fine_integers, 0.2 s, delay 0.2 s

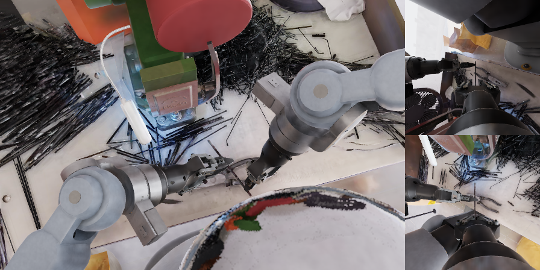R 191 -80 93, -23 36 -90, 34 -84 -42, 3. L 246 -53 90, 12 -77 -62, -22 59 -78, 23. Camera 89 37 943, 26 -7 -96, -26 -97 0
19069,-8020,9276,-26678,-5405,2244,296,24603,-5259,9001,-3993,27958,-13614,2336

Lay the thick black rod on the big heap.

19080,-8085,9378,-26744,-5387,2279,2968,24615,-5252,8998,-3886,28013,-13610,0
